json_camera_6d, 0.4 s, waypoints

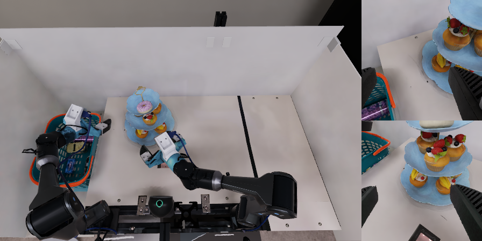R -99 84 802, -53 -36 77, 81 -50 32, 93. L -356 -10 855, 32 -38 87, 92 33 -19, 92. Camera 935, 1 -52 -85
{"right": {"position": [-0.099, 0.084, 0.802], "rotation": [-0.267, -0.790, -0.552, 0.806, -0.497, 0.322], "gripper": 0.093}, "left": {"position": [-0.356, -0.010, 0.855], "rotation": [0.216, -0.861, -0.460, 0.924, 0.332, -0.188], "gripper": 0.092}}

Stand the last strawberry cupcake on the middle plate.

{"right": {"position": [-0.099, 0.081, 0.795], "rotation": [-0.272, -0.777, -0.568, 0.796, -0.513, 0.321], "gripper": 0.094}, "left": {"position": [-0.356, -0.010, 0.855], "rotation": [0.217, -0.861, -0.459, 0.923, 0.334, -0.190], "gripper": 0.092}}
